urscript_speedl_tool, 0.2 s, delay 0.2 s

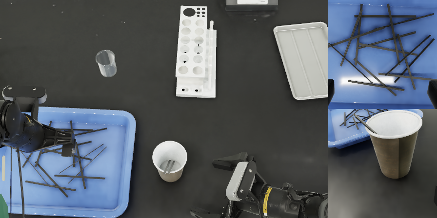R 61 799 255, -83 43 37, 42 5 90, 97. L -274 734 327, 1 97 23, 100 0 -6, 97. Camera 862, -3 87 48, 100 4 0

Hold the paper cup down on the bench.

speedl(in_tool([-0.001, 0.000, 0.001, 0.00, 0.00, 0.00]), a=5) # right
rq_move(0) # right
speedl(in_tool([0.000, 0.000, 0.000, 0.00, 0.00, 0.00]), a=5) # left
rq_move(0) # left
